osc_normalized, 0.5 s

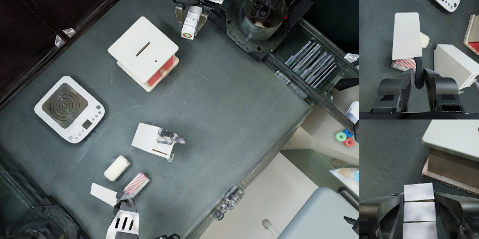R 132 -282 82, -29 61 -73, 92 40 -2, 38. L -90 195 122, 42 -38 -83, 33 -78 52, 13. Camera -109 7 746, 10 -10 -99, -72 -69 0

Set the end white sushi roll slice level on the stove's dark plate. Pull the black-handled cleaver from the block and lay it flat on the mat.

[0.007, 0.001, 0.013, 0.002, -0.009, -0.001, 1.00, 0.002, 0.028, -0.023, 0.039, -0.005, -0.030, 1.00]
